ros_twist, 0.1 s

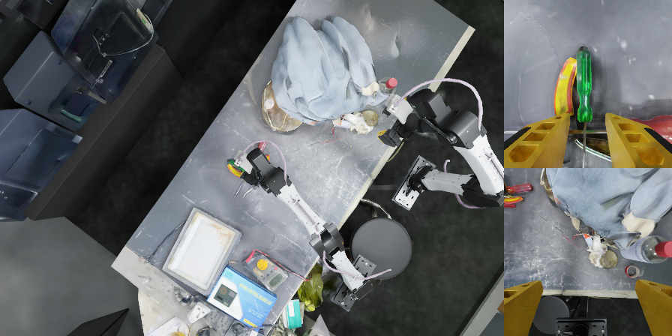R 278 -278 298, 44 1 -90, -2 -100 -2, 94. L 587 81 32, 49 13 -86, 1 -99 -15, 36. Camera 528 134 1356, 3 -5 -100, -85 -53 0

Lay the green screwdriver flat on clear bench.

right_twist: {linear: {x: 0.000, y: 0.000, z: 0.000}, angular: {x: 0.00, y: 0.00, z: 0.00}}
right_gripper: {position: 0.094}
left_twist: {linear: {x: -0.005, y: -0.005, z: -0.003}, angular: {x: 0.00, y: 0.00, z: 0.00}}
left_gripper: {position: 0.035}
